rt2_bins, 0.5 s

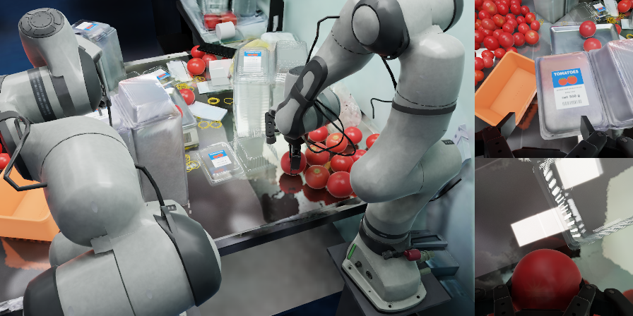R 381 -230 37, 0 0 -100, 94 -35 0, 71. L 353 350 390, 49 0 -87, -1 -100 -1, 88. Camera -538 251 1007, 70 -22 -68, -31 -95 0

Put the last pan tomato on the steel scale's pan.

0 129 130 198 128 127 128 165 128 128 128 128 128 128 0
